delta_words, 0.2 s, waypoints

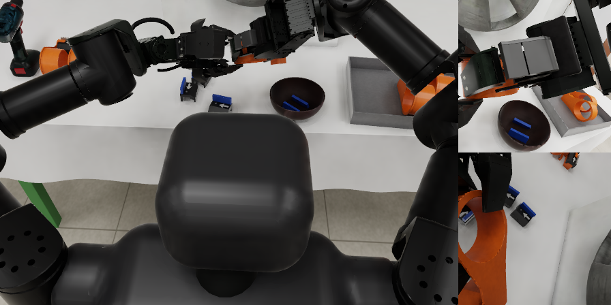R 34 534 785, -41 75 52, 90 24 37, 75. L 7 522 781, 77 37 53, 3 80 -60, 48. Camera 685, -1 74 68, 100 2 0

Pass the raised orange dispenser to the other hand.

R left 1 down 1 near 2 tipaway 0 close 42 L right 0 tipaway 0 close 45
